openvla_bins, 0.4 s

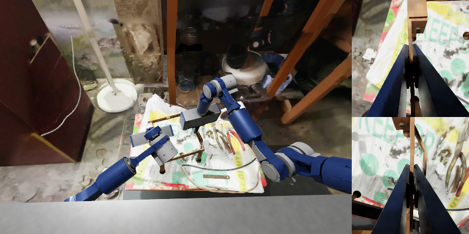R 90 62 796, -5 48 88, 95 -24 19, 3. L -111 95 772, -15 16 98, 95 -25 19, 3. Base. Camera 831, -1 -61 -79

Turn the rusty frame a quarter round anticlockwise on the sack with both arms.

116 116 139 128 100 91 0 128 145 117 128 100 91 0 128 128 128
